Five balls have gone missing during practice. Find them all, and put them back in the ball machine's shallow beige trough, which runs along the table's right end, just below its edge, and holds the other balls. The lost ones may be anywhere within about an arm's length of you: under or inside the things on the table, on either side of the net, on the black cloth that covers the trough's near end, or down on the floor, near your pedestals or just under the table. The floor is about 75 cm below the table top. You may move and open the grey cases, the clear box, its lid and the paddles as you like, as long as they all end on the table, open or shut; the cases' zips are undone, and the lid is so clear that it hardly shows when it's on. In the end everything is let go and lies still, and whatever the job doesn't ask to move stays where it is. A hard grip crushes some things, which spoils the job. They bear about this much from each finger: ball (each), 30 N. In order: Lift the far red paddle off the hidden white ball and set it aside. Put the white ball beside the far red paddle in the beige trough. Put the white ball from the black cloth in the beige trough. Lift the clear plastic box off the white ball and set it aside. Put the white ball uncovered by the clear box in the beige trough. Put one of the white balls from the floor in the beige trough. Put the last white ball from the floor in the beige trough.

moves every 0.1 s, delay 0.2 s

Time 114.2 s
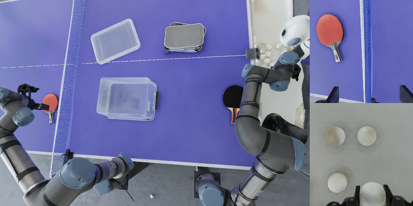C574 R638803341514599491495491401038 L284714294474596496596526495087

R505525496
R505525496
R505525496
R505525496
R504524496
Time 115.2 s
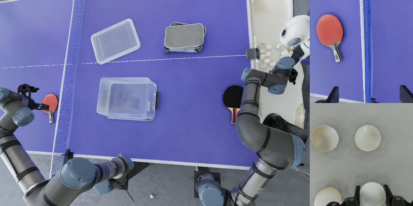C574 R640816339514599490495491401043 L284714294474596496596526495087

hold
hold
hold
hold
hold
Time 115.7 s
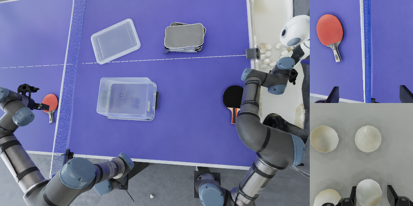C574 R641817339514599490495491401050 L284714294474596496596526495087

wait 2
R496477502
R493455505
R485435503500500500513
R477422503500499500513
R463423494501498501513
R452427485501497502512
R442434475502496504500
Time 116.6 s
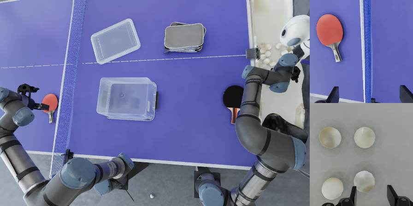C574 R638804339514599490495491401055 L284714294474596496596526495087

R453452478502497503500
R450455475502497504500
R464469481501498503500
R475479487
R485487492
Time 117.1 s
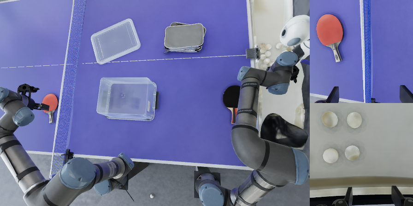C574 R624786333511599492499492400062 L284714294474596496596526495087

R492493496
R495496499
R497498500
R498499501
hold
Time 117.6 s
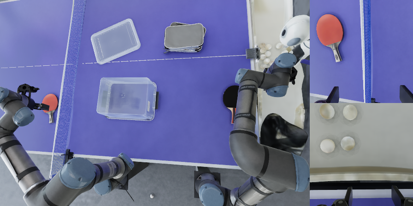C574 R619782331509599492500492400062 L284714294474596496596526495087

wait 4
R494499501500499500500
R475496503500496500500
R446493505499491502500
R409488504497486503500
R373484500496480504500
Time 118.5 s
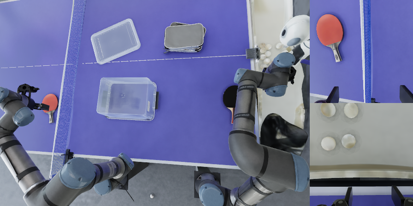C574 R616782331509599492501492400062 L284714294474596496596526495087

R391487497496483504500
R368485487495480504500
R347484472494476505500
R374487474495480504500
R353485456493475505500
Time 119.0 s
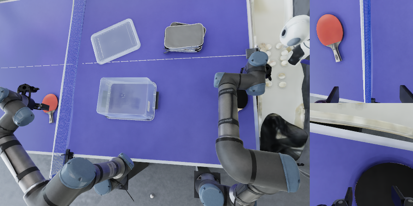C574 R580777331507599490521489403062 L284714294474596496596526495087

R392490463495481503500
R371489442493476504500
R403492452495482503500
R382491428493476503500
R411494442494481502500
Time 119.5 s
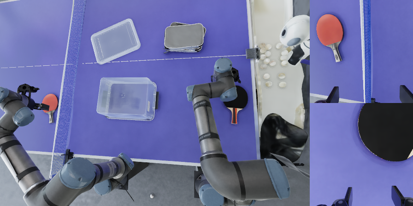C574 R544773321506599486541485410062 L284714294474596496596526495087

R394494415492475502500
R422496432494481502500
R410497405492475502500
R409499382490471501500
R428500400492475501500
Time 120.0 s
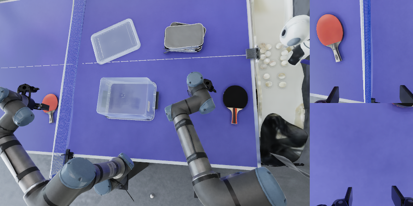C574 R511771299507598480562480424062 L284714294474596496596526495087

R433502382490472500500
R445505372490470499500
R461505397492476499500
R471508389491474498500
R483511389491473498500
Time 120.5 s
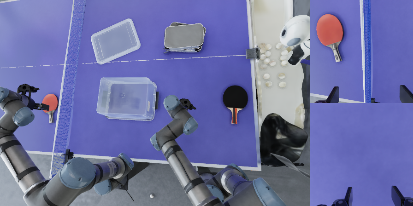C574 R490771268512596474580475445062 L284714294474596496596526495087

R493514387491472497500
R502516392492473497500
R510516406493475496500
R514515425494480497500
R513512446496485497500
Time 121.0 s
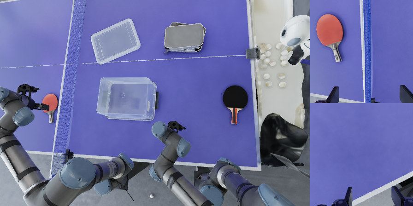C574 R484774232523593471592469475062 L284714294474596496596526495087

R510508466497490498500
R507505481498495499500
R504503490499497499500
R503502495
R502501497
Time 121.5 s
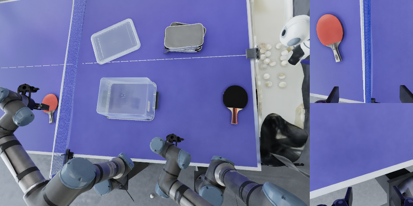C574 R486777220529591471593466487062 L284714294474596496596526495087

R502501498
hold
hold
hold
hold
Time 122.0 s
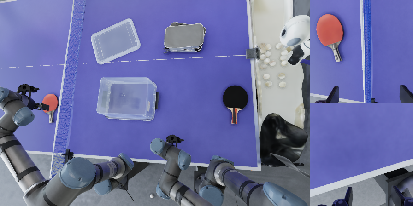C574 R487777219529591471593466488062 L284714294474596496596526495087

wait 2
R498502499500499499500
R495506494499495497500
R490514486498489493500
R486522476498482488500
R483530466497475483500
R483536458498468479500
R485541451500463475500
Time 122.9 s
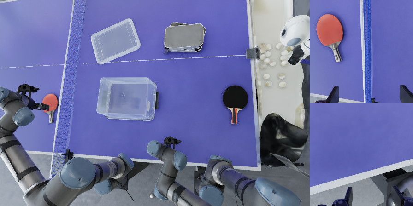C574 R485781214539588473591459498062 L284714294474596496596526495087

R489543448502459473500
R495544447504457472500
R501542449506456472500
R506539454508457473500
R509535460509460475500
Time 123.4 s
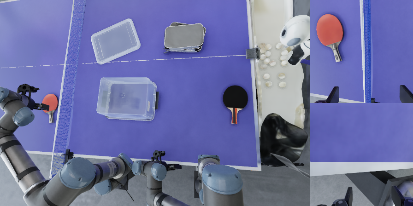C574 R481792201565575491574439529062 L284714294474596496596526495087

R510529467510464478500
R510523475509470482500
R508517483507477487500
R505511490505485492500
R503506494503491496500
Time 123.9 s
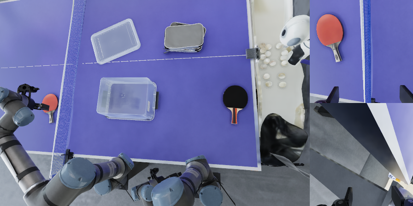C574 R484802189579556527541421546062 L284714294474596496596526495087

R501503497501496498500
R500502498
hold
hold
hold
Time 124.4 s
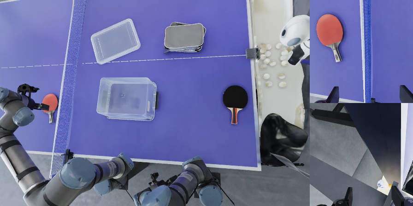C574 R485804187578551536532418547062 L284714294474596496596526495087

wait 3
R496502498
R486508492499499502500
R471519483498498504500
R452533471497497507500
R432549459495496510500
R414566446494496513500
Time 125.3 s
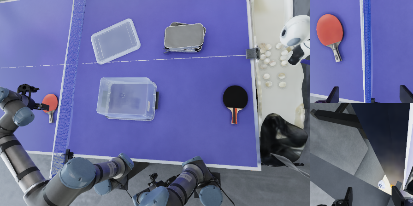C574 R482807185577552536533418548062 L284714294474596496596526495087

R399583433492495516500
R419569445494496513500
R412582437493496514500
R405597429491495516500
R424580443493496513500
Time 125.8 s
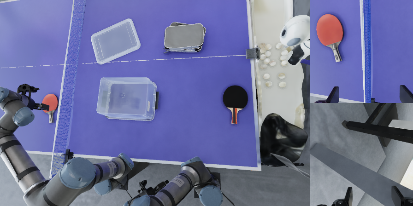C574 R457826170568564535540427555062 L284714294474596496596526495087

R415598432491495516500
R439574450494496512500
R429595438492496514500
R447573453494497511500
R437598440492496514500
